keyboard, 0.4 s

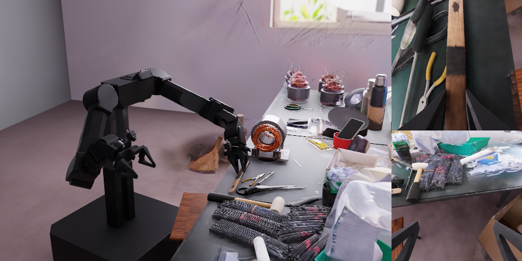R -179 633 1337, 80 38 -47, -51 0 -86, 99. L 186 762 1602, 14 74 -66, -86 43 29, 25. Base. Camera 789, 0 34 94, 100 0 0

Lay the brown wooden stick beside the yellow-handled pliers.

L> d1 f3 w1 z17
